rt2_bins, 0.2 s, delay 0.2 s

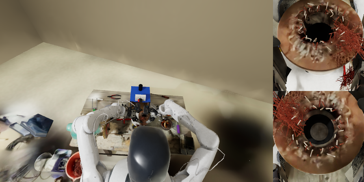R 473 -31 165, -1 67 -74, 100 1 0, 102. L 470 8 166, 8 -89 -44, -100 -9 0, 96. Camera -42 31 1106, 65 4 -76, 9 -100 2

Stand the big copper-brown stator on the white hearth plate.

0 134 138 124 128 129 131 124 134 138 124 127 127 132 133
